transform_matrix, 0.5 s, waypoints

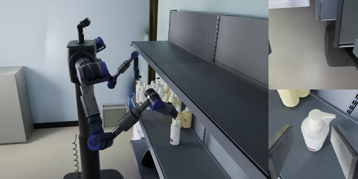R 491 -479 208, 54 47 -70, 66 -76 0, 40. L 408 470 97, -1 -1 -100, -3 -100 1, 90. Camera 85 -1766 870, 13 93 -34, 99 -14 0
right matrix: 0.528 0.656 0.540 0.491 0.456 -0.755 0.471 -0.479 0.716 -0.002 -0.698 0.208; gripper: 0.040
left matrix: 0.999 -0.035 -0.014 0.408 -0.035 -0.999 -0.008 0.470 -0.014 0.008 -1.000 0.097; gripper: 0.090

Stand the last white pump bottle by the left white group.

right matrix: 0.573 0.583 0.576 0.526 0.406 -0.812 0.419 -0.452 0.712 -0.006 -0.702 0.156
left matrix: 0.999 -0.035 -0.014 0.408 -0.035 -0.999 -0.008 0.470 -0.014 0.009 -1.000 0.097
